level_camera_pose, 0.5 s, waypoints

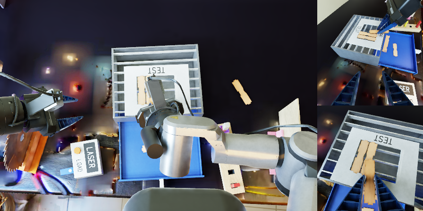R -9 1015 263, -19 82 54, 94 0 33, 20. L -220 955 234, 75 60 26, 32 0 -95, 45. Camera 1142, 0 97 25, 100 0 0
R498754316481582554594500533020 L445739309575560526532500405045

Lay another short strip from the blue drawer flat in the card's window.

R500754326494582557599499511013 L445739309576560525532500405046
